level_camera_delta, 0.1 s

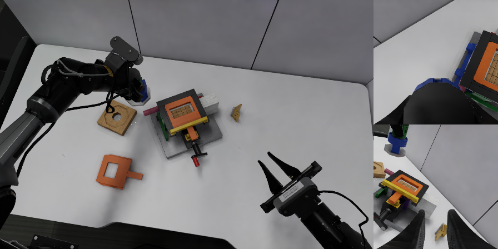R 176 604 163, -53 20 83, 73 -40 56, 19. L -140 644 388, 32 84 44, 75 6 -66, 44. Camera 870, 0 92 38, 100 0 0

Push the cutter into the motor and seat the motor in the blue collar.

R500500500500500500499 L539504494495505502456
